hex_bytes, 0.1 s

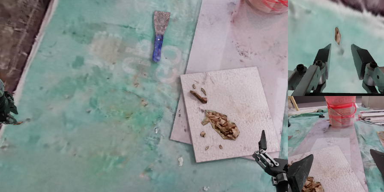R 359 834 228, 14 26 95, 99 0 -15, 88. L -407 987 324, 0 100 0, -12 0 99, 31. Camera 1028, 0 93 37, 100 0 0

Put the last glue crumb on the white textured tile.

8008008008008008000007FC8037FD800800800A0F
